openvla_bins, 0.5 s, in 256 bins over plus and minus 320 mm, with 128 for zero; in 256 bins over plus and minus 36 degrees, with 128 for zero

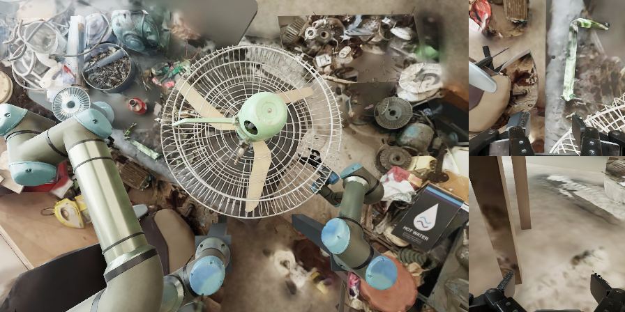R 520 -36 1615, -46 -64 62, 84 -54 6, 87. L -445 -4 778, 26 25 93, 50 -86 9, 51. Camera 1006, 1 -10 -99

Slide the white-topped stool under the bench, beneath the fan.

134 128 127 129 126 116 255 128 128 128 128 128 128 152
